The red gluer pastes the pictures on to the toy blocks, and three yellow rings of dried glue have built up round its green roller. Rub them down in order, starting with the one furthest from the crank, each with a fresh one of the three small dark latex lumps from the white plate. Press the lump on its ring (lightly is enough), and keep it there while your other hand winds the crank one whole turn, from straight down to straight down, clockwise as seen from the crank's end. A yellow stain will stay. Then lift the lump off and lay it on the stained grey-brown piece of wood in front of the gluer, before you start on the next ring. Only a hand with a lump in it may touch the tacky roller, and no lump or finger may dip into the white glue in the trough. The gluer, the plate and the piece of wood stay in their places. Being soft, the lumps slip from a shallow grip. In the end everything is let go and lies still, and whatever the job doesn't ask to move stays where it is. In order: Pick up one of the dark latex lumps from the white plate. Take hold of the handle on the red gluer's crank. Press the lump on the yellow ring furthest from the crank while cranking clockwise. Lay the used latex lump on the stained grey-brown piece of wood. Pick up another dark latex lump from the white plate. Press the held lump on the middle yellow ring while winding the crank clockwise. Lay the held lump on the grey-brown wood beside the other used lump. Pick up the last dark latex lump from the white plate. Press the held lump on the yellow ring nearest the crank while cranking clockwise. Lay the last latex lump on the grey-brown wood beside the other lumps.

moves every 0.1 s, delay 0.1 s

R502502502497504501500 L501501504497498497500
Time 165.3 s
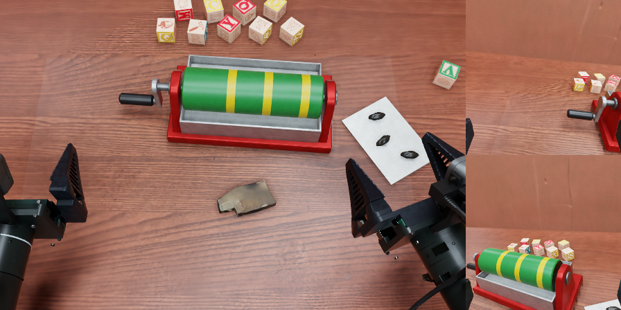C565 R549629311462504593592515537100 L439632311503514599600494498101

R504504505495507503500 L501502507493496494500
R510507510491515505490 L501503514487491489491
R517507514488522507490 L500494519486486484491
R524506519484531510485 L499485527484480478487
R531500522484539512489 L497485532481475474491
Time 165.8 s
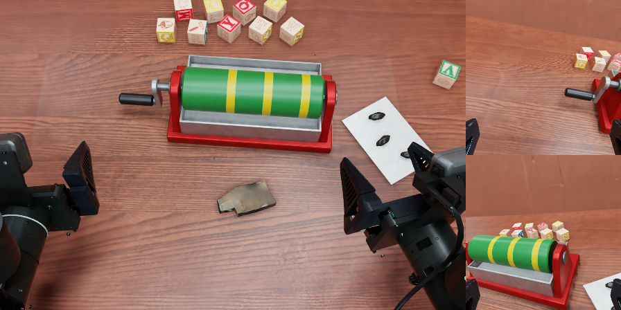C565 R548637313470518594594522525088 L442639315501535594599486504090

R535494525484544514485 L498487535479472471487
R538493525485547515489 L500488536479471470491
R536492525486547516485 L503487538481472469487
R532493524488546516489 L506487540481472469491
R527492525490544516485 L508488541481472468487
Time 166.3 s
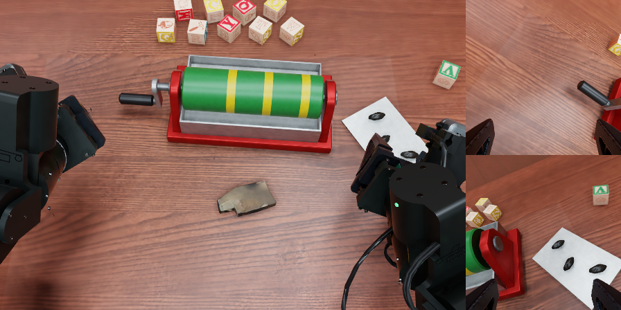C565 R558647318513552584591528469062 L442642327490574567585471545069

R524493526491544517489 L511490542481473468491
R522496527492544517485 L513494541480473467487
R519498528493544516490 L515497541479474468490
R515504526492543515490 L517501540479474468491
R513508526492542515494 L519505538478474468495
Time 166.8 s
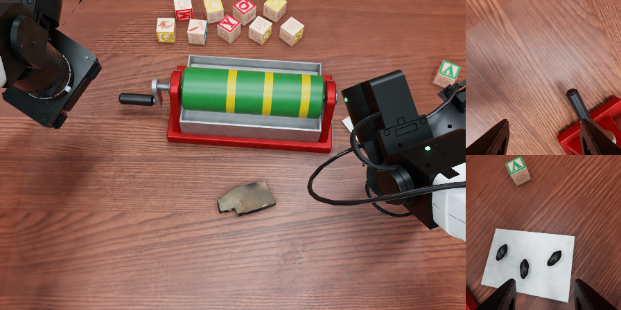C565 R566654321543577547557516420038 L444644340501595530553474581048

R508513524491541515500 L521511533477474468500
R504517521490541515500 L522515530477474469500
R500519518492536513500 L522517522480477472500
R497519516495531512500 L520516517483480476500
R496517513500521508500 L517513512490486483500
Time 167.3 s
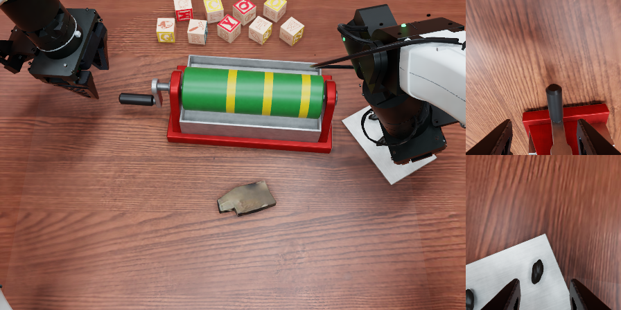C565 R568662324545589502510497401034 L449654349529596499519495598045

R496516512503512505500 L515512511496491490500
R497508510504506503500 L510506509500495494500
R499502509504504501500 L506503506500496496500
R501499507503503501500 L504503503499497497500
R501499507502502500500 L503503503499498498500
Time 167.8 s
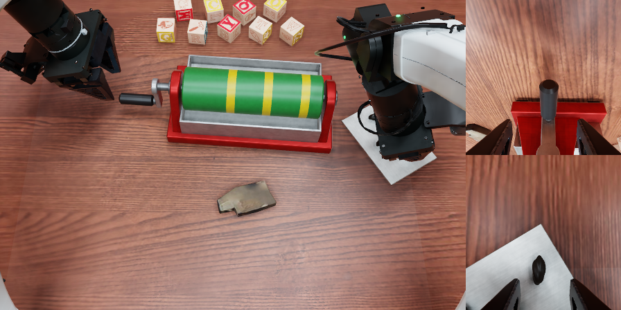C565 R566667325540591496498496400034 L453657350538592497511499599045

R502499507 L502504503499498498500
R502499507 L502503503
R502499507 L502503503
R500498508 L502502502
R500498506 L501500502
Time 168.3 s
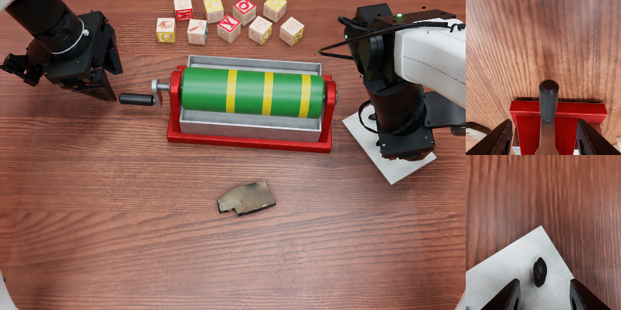C565 R567667326540591495496496400034 L453658350540592496509500600045

R500498504
hold
hold
hold
hold
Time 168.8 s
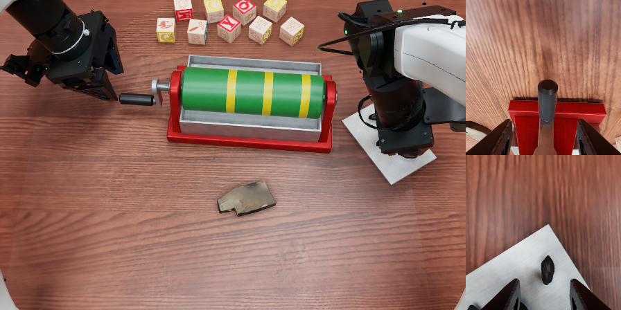C565 R566667327540592496496498400034 L453658350540591496509500600045

R501503498500501500500 L502503501
R502507497500503500500 L504507502
R503514496500504500500 L508515500500500500495
R504519493499505499500 L511521497498500500495
R504518490498504499500 L512521492496500500500
R504516486496503499500 L510521490495500500500
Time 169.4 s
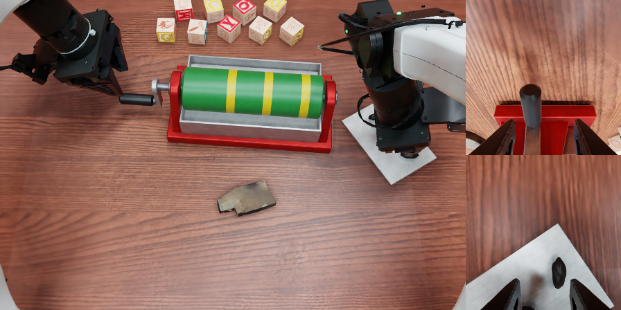C565 R567670329539592498492501400034 L455661353540592500509496600041

R504513487496501499500 L508518491496500500500
R504512487496500499500 L507517491496500500500
R504511487496500499500 L507516490496500500500
R503510487496500499500 L506515490497500500500
R503510488496500499500 L505514491497500500500
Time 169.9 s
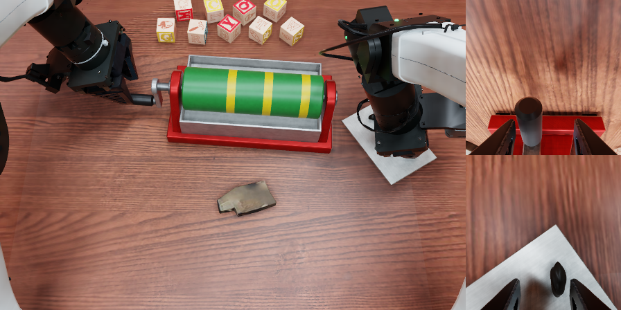C565 R567672329539592498491501400034 L458666353540592500508497600041

R503510489496500499500 L505513491497501500500
R504510489496500499500 L505513491497501500500
R504509489496500499500 L505511491496501500500
R503508489496500499500 L504509491496500501500
R502507489496499499500 L503507492497500501500
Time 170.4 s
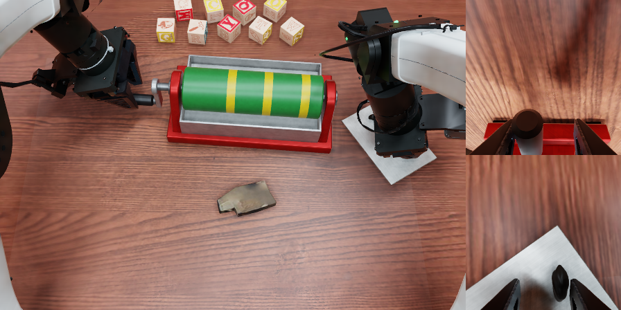C565 R567673329539592497490501400034 L459669353540591499508497600041

R502506489497499499500 L502505492
R502506489497499499500 L501505492
R502506489496499499500 L501505492
R502503491 L501503494
R501502494 L500501496
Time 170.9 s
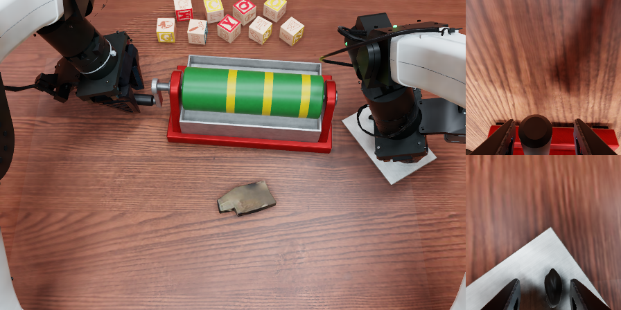C565 R568675328540592496490500400034 L459670351540591497508499600041

R501501496 L499500498
hold
L499498501
L499498501
L499498501
hold
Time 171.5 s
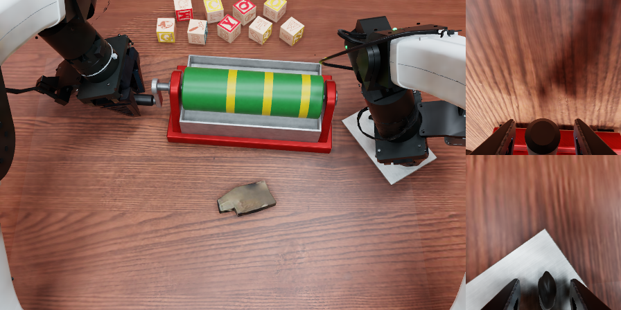C565 R568675327540591495490498400034 L460671351540592496508500600041

hold
hold
L500498501
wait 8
R500500500501500500495 L500498501500500499495
R500500500501500500495 L500498501500500499495
R500500501501500501491 L500498502501500499491
R499499501501500501491 L500498502501500499491
R499499501501500501491 L500498501501500499491
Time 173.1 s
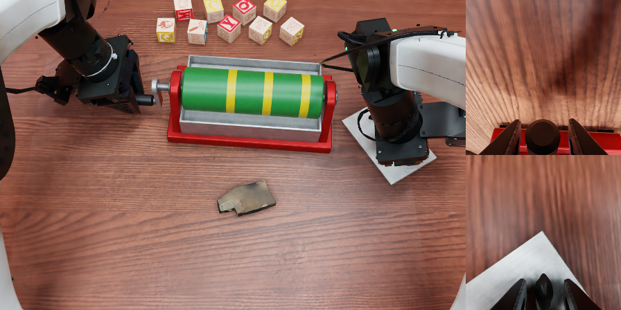C565 R568675326541591494491498400024 L459671351540592496508500600031

R499499501501501501491 L500498501501500500491
R499499501501501501491 L501499500500500500491
R499499501501501501493 L500499500500500500491
R499499501501501501495 L500498501500500500491
R499499501501501501495 L500499501501500499492
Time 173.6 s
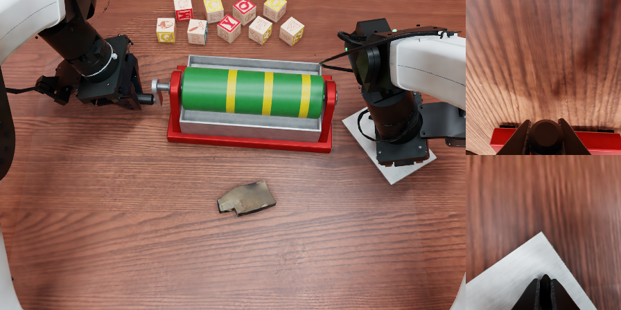C565 R568675326541591494491498400007 L459671351540592496508500600018

R499499501501500501495 L500499502501500499495
L501499500500501500495
L501499500500501500506
R499493502500500500506 L500505498
R499487504 L500511496
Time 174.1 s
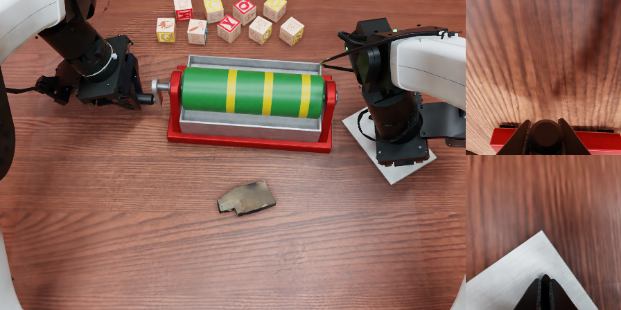C565 R568675326540591494491498400006 L459671351540592496508500600018

R492472508500499501500 L500511494
R483457516503498503500 L500511492
R474446522505493508500 L500511492
R467443522504487513500 L500511492497500500500
R462445520502483516500 L499511492497500500500
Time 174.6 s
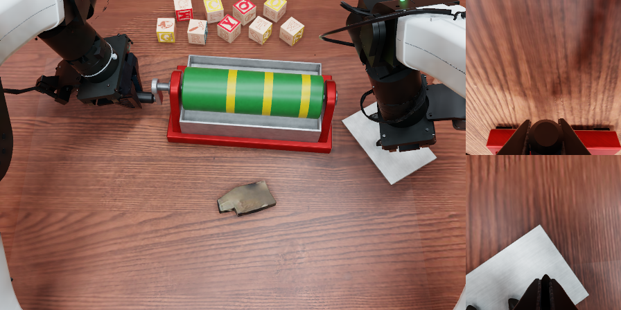C565 R565662327537592492493494400006 L459671351540592499508497600018

R460447519500480517500 L499511492496500500500
R453452519499479518500 L500511492496500500500
R448456520499478518500 L500511492496500500500
R441468522499478519500 L500511492496500500500
R437482523497478518500 L500511492496500500500
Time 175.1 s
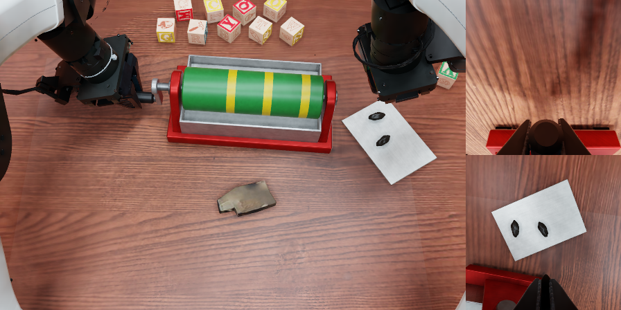C565 R552640333518598499516496401006 L459671351540592500508496600018

R435500521494479516500 L500511492496500500500
R434508520494481515500 L500511492496500500500
R448516515496487511500 L500511492496500500500
R462522510497492506500 L500511492496500500500
R478518505497496503500 L500511492495500500500
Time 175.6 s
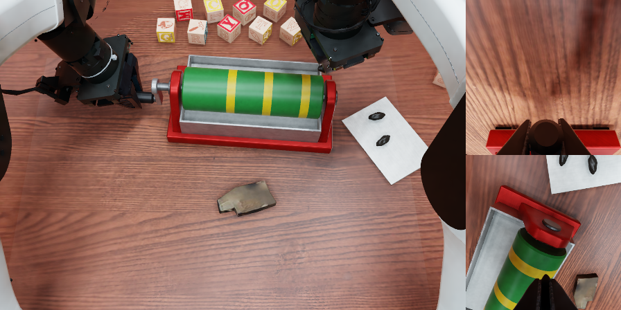C565 R532638341501600498537498407006 L459671351540592500508496600018

R486513504498497501500 L500511492495500500500
R490509504 L500511492496500500500
R491508504 L500511493496500500500
R491508504 L500511492495500500500
R491508504 L500511492495500500500
R492507504 L500511492496500500500
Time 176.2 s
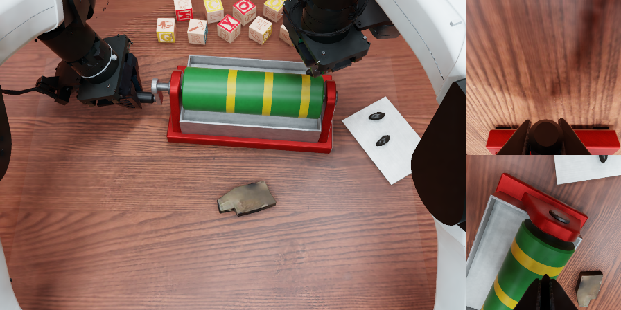C565 R530641341500600497538497408006 L459671351540592500508496600018

R495503503 L500511493496500500500
R498500502 L500511492495500500500
L500511492496500500500
L500511492496500500500
L500511492495500500500
